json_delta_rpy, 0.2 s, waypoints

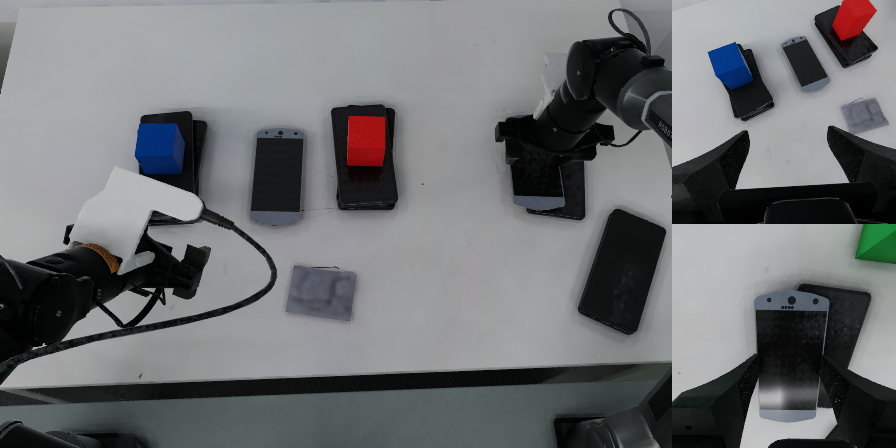R 383 -279 34, 10 0 -99, -6 -100 -1, 69. L 230 196 118, 52 -21 -83, -38 -93 0, 93. Camera -13 11 728, 40 -2 -92, -2 -100 1

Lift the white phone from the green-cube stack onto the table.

{"right": {"position": {"x": 3.5, "y": 41.6, "z": 15.7}, "rotation": {"roll": -0.3, "pitch": -1.1, "yaw": -0.9}, "grip": 0.69}, "left": {"position": {"x": 0.1, "y": 0.0, "z": 0.1}, "rotation": {"roll": 0.0, "pitch": -0.1, "yaw": 0.0}, "grip": 1.00}}
